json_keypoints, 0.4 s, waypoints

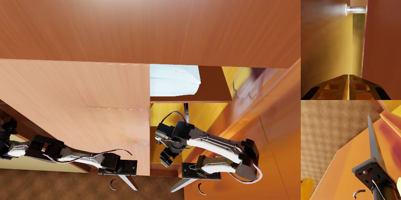R 47 -61 147, -15 4 -99, 76 -64 -14, 94. L 198 825 178, 99 11 0, 11 -99 1, 0. Camera -171 42 985, 54 2 -84, 5 -100 0
{"right": {"points": [64.3, -65.3, 265.4, 3.6, -24.4, 154.6, 90.2, -96.9, 139.0]}, "left": {"points": [78.6, 812.1, 177.7, 198.9, 815.5, 178.3, 196.7, 835.3, 178.1]}}

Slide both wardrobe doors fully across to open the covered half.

{"right": {"points": [63.1, -65.2, 265.9, 2.7, -24.3, 154.9, 89.7, -96.4, 139.6]}, "left": {"points": [111.7, 753.8, 188.2, 230.9, 736.9, 188.4, 232.1, 756.9, 188.0]}}
